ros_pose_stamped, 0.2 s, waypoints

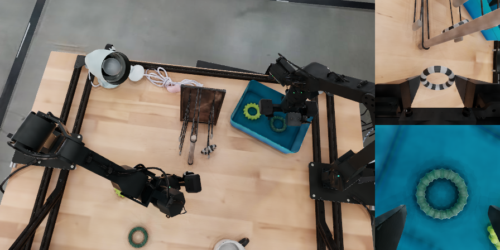R 195 -288 49, -14 -2 -99, -8 100 -1, 79. L -58 11 58, 34 -60 -72, 3 -76 65, 60. Camera -168 18 910, 32 2 -95, 11 -99 2
right_pose: {position: {x: 0.1953, y: -0.2878, z: 0.0493}, orientation: {x: 0.037, y: -0.997, z: 0.007, w: 0.070}}
right_gripper: {position: 0.0791}
left_pose: {position: {x: -0.0578, y: 0.0114, z: 0.0581}, orientation: {x: 0.925, y: 0.076, z: 0.155, w: 0.339}}
left_gripper: {position: 0.0601}

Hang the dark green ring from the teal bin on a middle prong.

right_pose: {position: {x: 0.1953, y: -0.2878, z: 0.0494}, orientation: {x: 0.037, y: -0.997, z: 0.007, w: 0.069}}
right_gripper: {position: 0.0794}
left_pose: {position: {x: -0.0546, y: 0.0398, z: 0.0635}, orientation: {x: 0.892, y: -0.039, z: 0.261, w: 0.366}}
left_gripper: {position: 0.0197}
